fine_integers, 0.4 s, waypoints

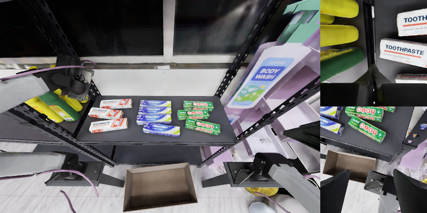R 54 -347 308, 76 32 -57, 29 -94 -15, 69. L 315 428 163, 59 31 -75, -2 -92 -40, 0. Camera -80 11 568, 63 2 -77, 1 -100 -2
5413,-34663,30794,-25508,-2834,-12878,6950,31507,42815,16297,-26220,2072,-8408,0

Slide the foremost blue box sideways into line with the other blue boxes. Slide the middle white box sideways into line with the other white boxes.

6397,-27847,28165,-24389,-5715,-6642,0,32240,45832,12996,-25231,2585,-6594,0
